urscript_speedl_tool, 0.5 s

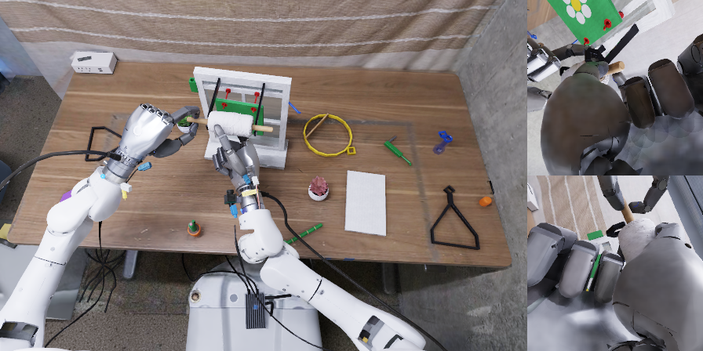R -105 624 445, -61 -65 46, 5 -61 -79, 48, tips -38 -137 235, -38 -194 237, -14 -149 135, 6 -152 126, 27 -155 120. L -153 620 455, 69 41 60, 6 -86 51, 10, tips -35 156 227, -37 172 227, -9 138 133, 10 140 129, 36 142 125. Camera 947, 0 89 45, 100 0 0

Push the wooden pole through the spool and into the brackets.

speedl(in_tool([0.009, -0.025, -0.016, 0.00, 0.00, 0.00]), a=5) # right
rq_move(255) # right
set_thumb([0.000, 0.000, 0.000]) # right
set_index([0.000, 0.000, 0.000]) # right
set_middle([0.000, 0.000, 0.000]) # right
set_ring([0.000, 0.000, 0.000]) # right
set_little([0.000, 0.000, 0.000]) # right
speedl(in_tool([0.014, -0.018, 0.019, 0.00, 0.00, 0.00]), a=5) # left
rq_move(255) # left
set_thumb([0.000, 0.000, 0.000]) # left
set_index([0.000, 0.000, 0.000]) # left
set_middle([0.000, 0.000, 0.000]) # left
set_ring([0.000, 0.000, 0.000]) # left
set_little([0.000, 0.000, 0.000]) # left
